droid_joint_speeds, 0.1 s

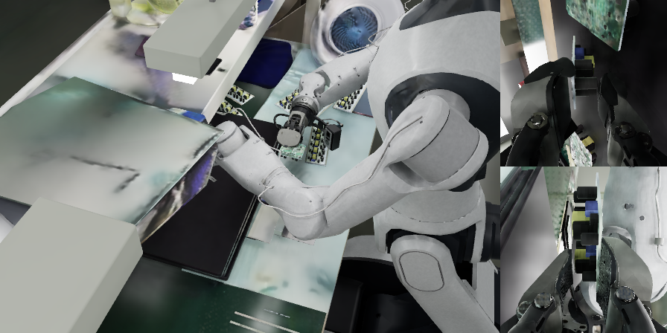R joints -65 -43 37 -91 -137 20 -52, 303 -24 161, 0 100 0, 1 0 100, 17. L joints 48 -88 -45 -61 134 -21 -38, 622 64 84, 83 -4 -56, -56 0 -83, 16. Camera 90 878 1044, 23 -66 -72, -94 -33 0

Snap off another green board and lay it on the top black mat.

[0.00, 0.00, 0.00, 0.00, 0.00, 0.00, 0.00, 1.00, 0.00, 0.00, -0.01, -0.01, -0.01, -0.01, 0.00, 1.00]
